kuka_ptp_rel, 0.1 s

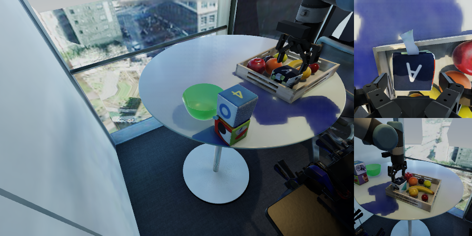R joints -204 -82 113 -121 -90 -114, 508 -76 106, 0 0 -100, 100 1 0, 85. Camera 150 525 463, 66 -24 -72, -42 -90 -9

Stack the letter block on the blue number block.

PTP_REL {A1 0.05, A2 0.41, A3 0.35, A4 -0.76, A5 0.00, A6 0.05}
GRIP(84.9)
